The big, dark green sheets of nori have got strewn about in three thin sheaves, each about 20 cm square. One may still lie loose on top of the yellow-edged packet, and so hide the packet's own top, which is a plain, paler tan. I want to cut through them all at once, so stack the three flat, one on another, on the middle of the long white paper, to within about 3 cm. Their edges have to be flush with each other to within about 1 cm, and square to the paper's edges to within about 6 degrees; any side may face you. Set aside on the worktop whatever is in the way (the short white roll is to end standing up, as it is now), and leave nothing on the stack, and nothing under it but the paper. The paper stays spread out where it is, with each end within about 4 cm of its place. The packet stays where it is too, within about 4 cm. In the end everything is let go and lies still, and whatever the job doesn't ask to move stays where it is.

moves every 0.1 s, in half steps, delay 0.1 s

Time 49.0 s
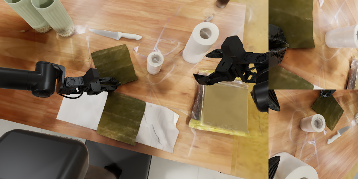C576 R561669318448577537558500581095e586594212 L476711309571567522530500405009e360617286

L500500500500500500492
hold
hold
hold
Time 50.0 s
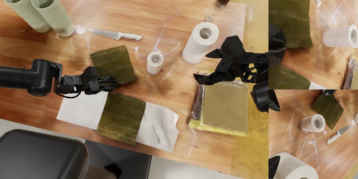C576 R561669318448577537558500581095e586594212 L476703308571568521530499405009e357613286

L501366512504504499492
L502358516504508499492
L502358516503508497492
L509358510505512497492
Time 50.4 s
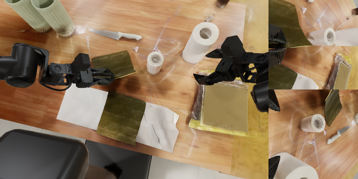C576 R561669318448577537558500581095e586594212 L476678309571568518526498404009e353601284

L513362501506518499492
L527386485506530499492
L538412472506540499492
L545456448502546500492
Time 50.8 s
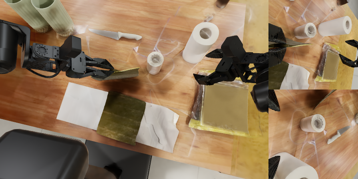C576 R561669318448577537558500581095e586594212 L479654306574567505508499400009e353590284

L547482431502550500492
L524514404500538500492
L502532388500524500492
L481554379498514500492
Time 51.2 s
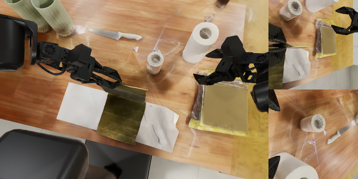C576 R561669318448577537558500581095e586594212 L486652290572567484478500402009e358588288

L472562385498506499492
L467576391
L470584396
L471594400
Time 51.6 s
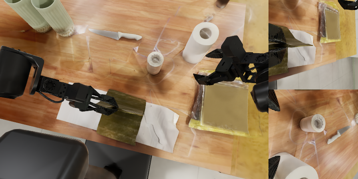C576 R561669318448577537558500581095e586594212 L481665269572567482474502403009e355595286

L472598404
L474606410
L475610415
L479606431495502503492
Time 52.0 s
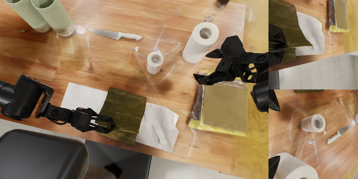C576 R561669318448577537558500581095e586594212 L477686252573566482474503404009e354607285

L483600447495500503492
L489576466
L491556473
L496536484
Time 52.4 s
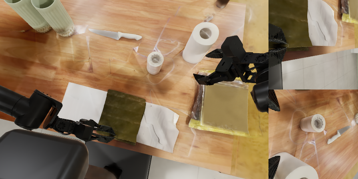C576 R561669318448577537558500581095e586594212 L474703244572567481473501404009e357618284

L497530488
L499516494
L499506496
hold
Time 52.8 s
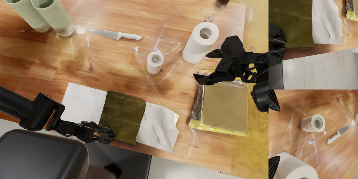C576 R561669318448577537558500581095e586594212 L474708242571567480473500404009e358621284

hold
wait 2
L498500499500502500492
L498500499500506500492
L496498501500506500492
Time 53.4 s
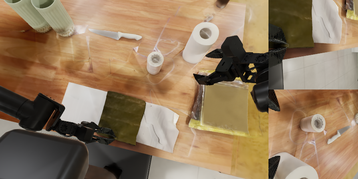C576 R561669318448577537558500581095e586594212 L473708242571567479472500404009e358621284

L497498503500506500492
hold
L499502504
hold
